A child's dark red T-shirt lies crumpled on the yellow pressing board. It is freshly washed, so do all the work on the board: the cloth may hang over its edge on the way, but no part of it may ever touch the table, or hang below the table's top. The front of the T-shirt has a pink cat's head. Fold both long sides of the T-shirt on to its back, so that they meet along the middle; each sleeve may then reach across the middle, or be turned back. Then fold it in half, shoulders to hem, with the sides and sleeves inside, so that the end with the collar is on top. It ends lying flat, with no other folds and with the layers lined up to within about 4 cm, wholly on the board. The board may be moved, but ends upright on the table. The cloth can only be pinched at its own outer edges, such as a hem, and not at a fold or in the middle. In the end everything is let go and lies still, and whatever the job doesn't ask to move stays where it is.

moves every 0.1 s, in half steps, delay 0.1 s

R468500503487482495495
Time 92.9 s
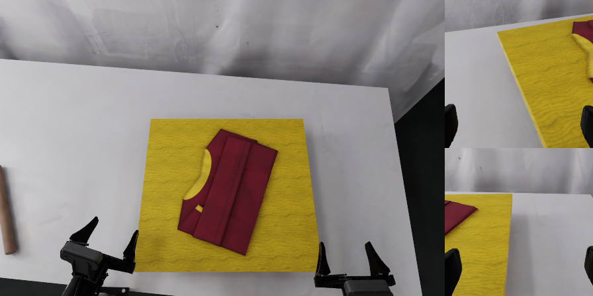C565 R568678272499520598600499501098 L434684283524533591596508472098

R436498504475462490495
R396492506458440482485
R370488506449426475487
R350488508447420465482
R340492507446420459488
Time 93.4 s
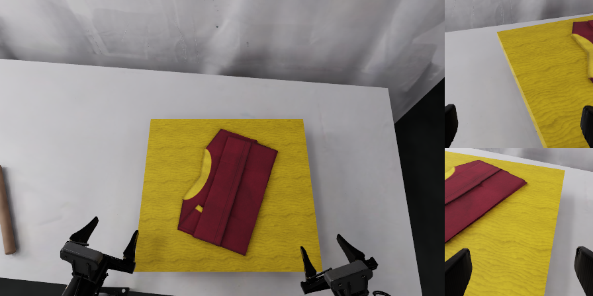C565 R548678272466549580591494542075 L434684283524533591596508472098

R334502507451424452481
R336512509457428450486
R342526509463436451479
R346538508468440453485
R358542505474448460481
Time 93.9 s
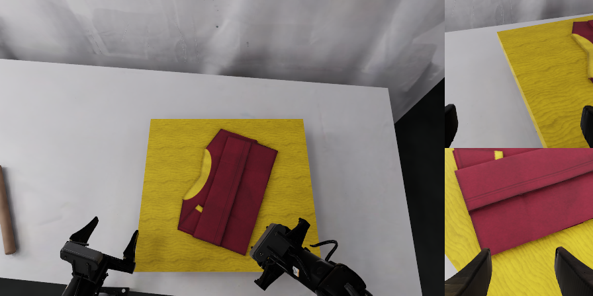C565 R514681274460583537556490582042 L434684283524533591596508472098

R370542504479454466488
R396532502486466475490
R416526500490472481500
R452514498495484488500
R476506498497492494500
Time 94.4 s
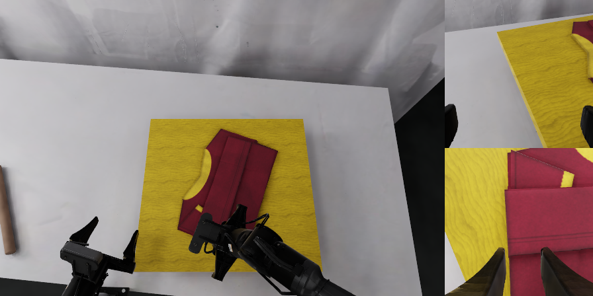C565 R495689275468593519534492594026 L434684283524533591596508472098

R492500499
R496498498
R496496498
R496496500
R496498500
hold
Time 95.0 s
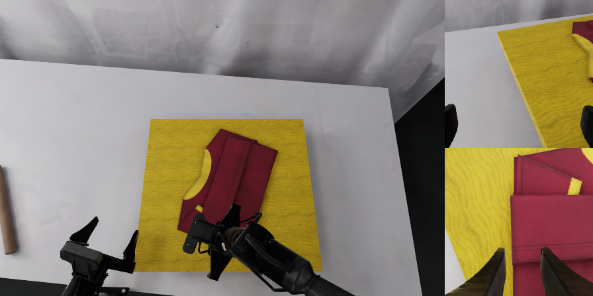C565 R493689275470594518532492594026 L434684283524533591596508472098

hold
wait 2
R488514503
R479526508
R467540513
R459546518
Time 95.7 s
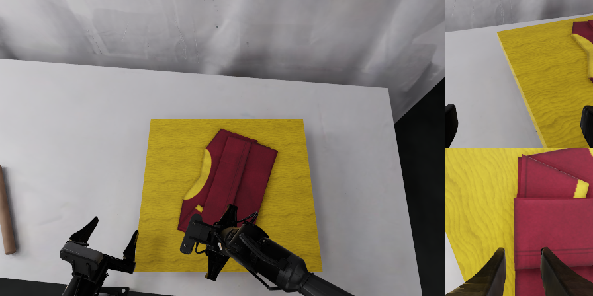C565 R491692275471594517531493595026 L434684283524533591596508472098

R465542517
R475532514
R483520512
R489516509
R493510507
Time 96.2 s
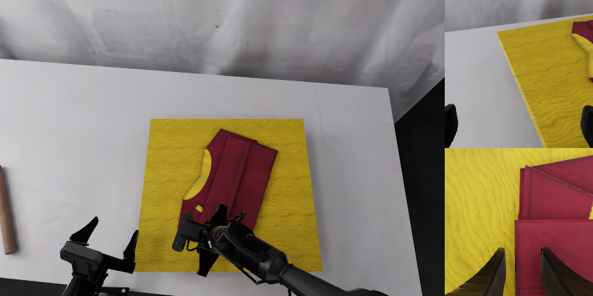C565 R486700277470594517531493595026 L434684283524533591596508472098

R496506504
R498504502
R500504502
R500504502
R500504502
R502504502
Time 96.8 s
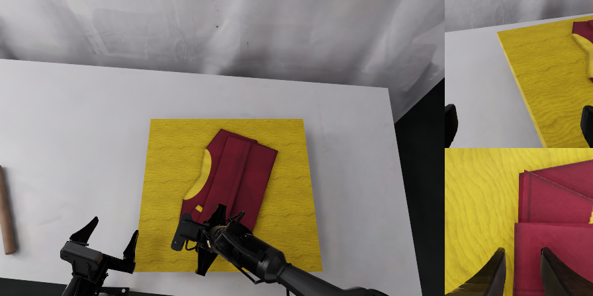C565 R485700278470594517531493595026 L434684283524533591596508472098

R502504502
R502504500
R504504500
R504504500
R504504498
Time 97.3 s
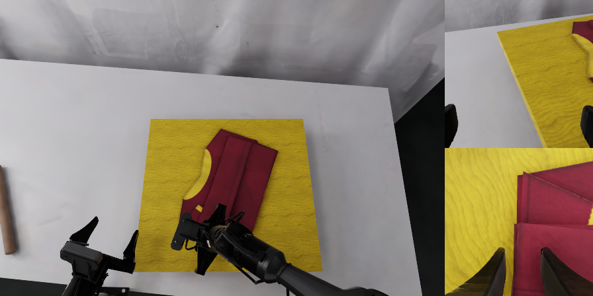C565 R485700278469593518532492595026 L434684283524533591596508472098

R504502498
R504502498
R504502498
hold
R502498498
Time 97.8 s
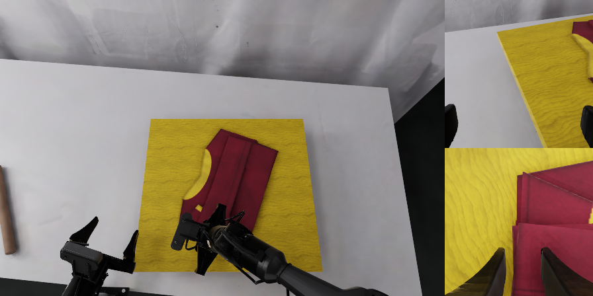C565 R485700278469593518532492595026 L434684283524533591596508472098

R502492500
R502490498
R502488500
R502488500
R500488500
R498488502500498502495
R496488502500498502495
